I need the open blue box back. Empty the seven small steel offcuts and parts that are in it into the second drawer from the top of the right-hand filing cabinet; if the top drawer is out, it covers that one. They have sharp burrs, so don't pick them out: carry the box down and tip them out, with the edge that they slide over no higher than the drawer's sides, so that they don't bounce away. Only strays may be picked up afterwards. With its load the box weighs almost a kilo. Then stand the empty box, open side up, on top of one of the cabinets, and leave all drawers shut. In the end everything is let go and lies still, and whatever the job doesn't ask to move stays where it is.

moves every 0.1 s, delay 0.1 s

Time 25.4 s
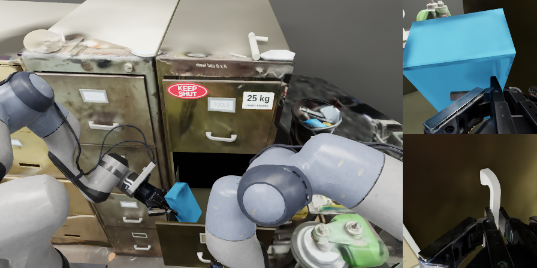C542 R512737348497542591484589458014e537599329 L479715381588520456454505411004e383593376

R503496507 L505481491485484473496
R503496507 L504482491485484473496
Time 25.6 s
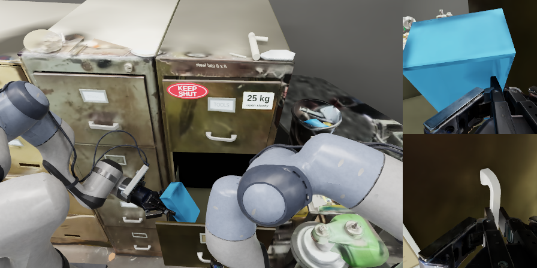C542 R512737348497542591484589458014e537599329 L476715381592509461460504408004e379599373

R503496507 L504484493486484473496
R503496507 L505485493487485476496e491544484
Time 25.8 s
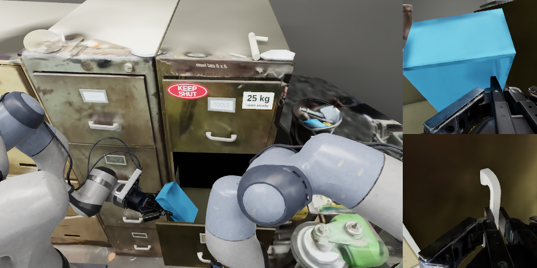C542 R512737348497542591484589458014e537599329 L474715380594498467467503406004e375606371

R503496507 L507485495488486478496e498538488
R503496507 L512485494491491484496
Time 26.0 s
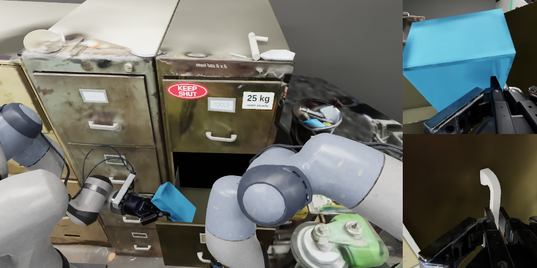C542 R512737348497542591484589458014e537599329 L472715380596488474474502403004e373612368

R503496507 L513485493494495489496
R503496507 L514486493496497492496
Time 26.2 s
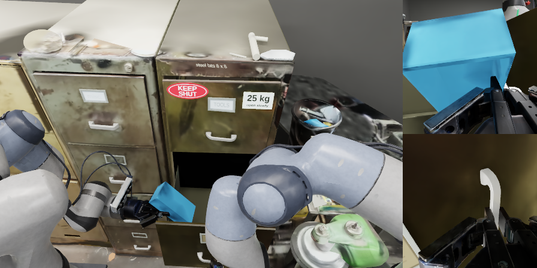C542 R512737348497542591484589458014e537599329 L471715380596481478478500402004e373615367

R502496507 L514485493496498493496
R503496507 L517483493498500497496
